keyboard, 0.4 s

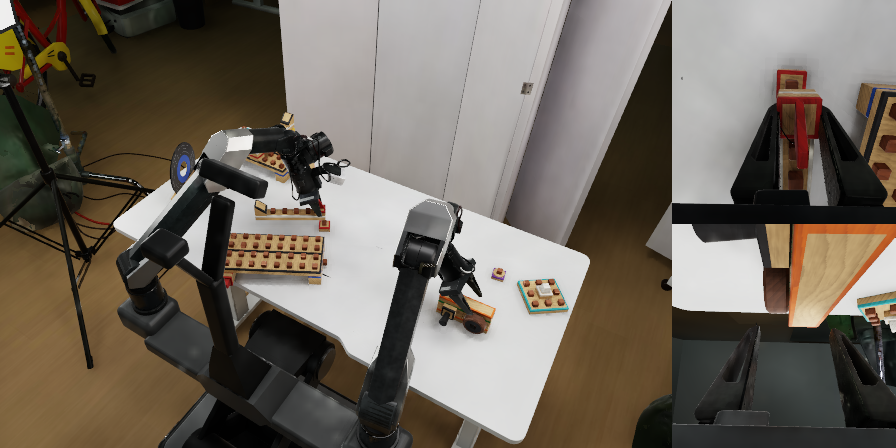R 307 953 740, 55 77 -33, 51 0 86, 53. L -49 961 1063, 34 94 0, 1 -1 -100, 31. Camera 1042, 0 69 72, 100 0 0

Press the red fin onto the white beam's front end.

L> d5 f8 w2 e1 x31
